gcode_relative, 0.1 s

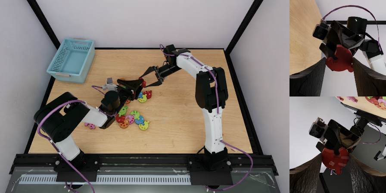R 360 -1 171, -24 87 -44, -74 -46 -49, 49. L 345 18 175, 88 -48 -2, 2 -1 100, 49. Camera -119 -3 849, 50 0 -86, 0 -100 0

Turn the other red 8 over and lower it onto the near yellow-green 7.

T1 G91 G1 X-1.1 Y0.2 Z-0.1 A-0.3 B0.7 C-0.1 S36.4
T2 G91 G1 X0.0 Y-0.2 Z-0.3 A0.0 B0.0 C0.0 S36.1
